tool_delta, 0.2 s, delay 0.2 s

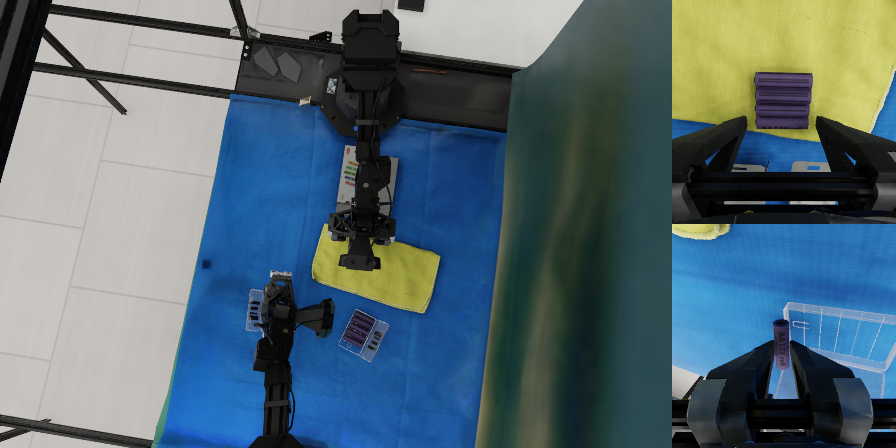R -147 1268 72, -17 92 36, -14 34 -93, 13. L 54 1272 202, -2 98 -19, -100 0 9, 65. Camera 1302, 0 98 18, 100 0 0

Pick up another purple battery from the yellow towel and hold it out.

R507508505498501502493 L496500503500499500502
